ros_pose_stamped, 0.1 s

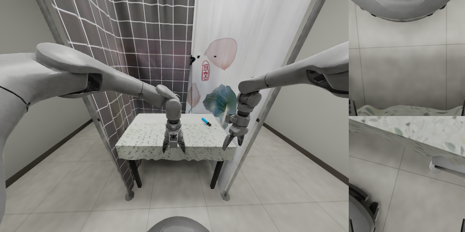R 530 -354 112, -3 -1 -100, 30 -95 0, 119. L 488 31 113, 8 0 -100, 0 100 0, 119. Base. Camera 44 23 614, 88 1 -48, 1 -100 -1
right_pose: {position: {x: 0.5299, y: -0.3540, z: 0.1124}, orientation: {x: 0.988, y: 0.151, z: -0.015, w: 0.005}}
right_gripper: {position: 0.1189}
left_pose: {position: {x: 0.4879, y: 0.0306, z: 0.1128}, orientation: {x: 0.002, y: 0.999, z: 0.000, w: 0.041}}
left_gripper: {position: 0.1186}
base: {forward: 0.0000, left: 0.0000, turn_left: 0.000}

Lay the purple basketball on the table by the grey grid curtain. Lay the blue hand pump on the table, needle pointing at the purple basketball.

right_pose: {position: {x: 0.5302, y: -0.3541, z: 0.1126}, orientation: {x: 0.988, y: 0.151, z: -0.014, w: 0.005}}
left_pose: {position: {x: 0.4878, y: 0.0308, z: 0.1126}, orientation: {x: 0.002, y: 0.999, z: 0.001, w: 0.041}}
base: {forward: 0.0102, left: 0.0005, turn_left: 0.000}
